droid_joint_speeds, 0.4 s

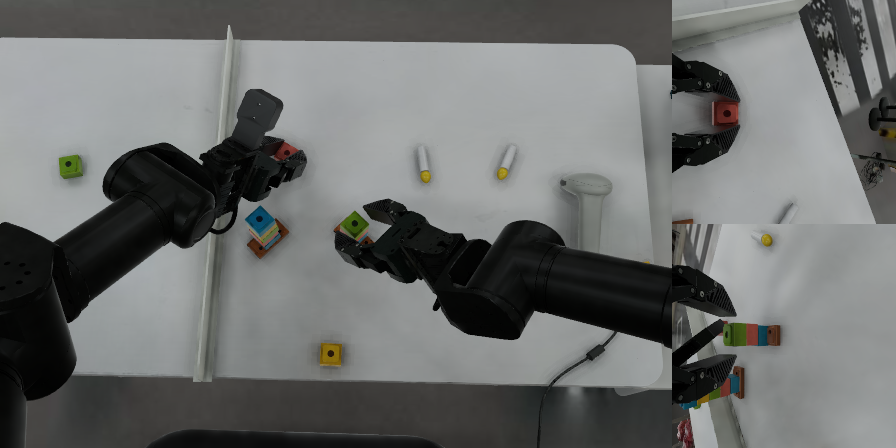R joints -73 -41 107 -93 104 -14 17, 466 -48 74, 45 46 -77, -72 70 0, 52. L joints -65 19 -88 -48 70 19 4, 607 65 20, 55 -34 -77, -51 -86 1, 31. Camera 116 -23 1155, 31 1 -95, 2 -100 0

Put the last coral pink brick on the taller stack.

[-0.05, -0.08, -0.01, -0.13, -0.03, -0.05, 0.04, 0.47, -0.03, 0.18, 0.03, -0.34, 0.06, 0.11, 0.14, 0.81]
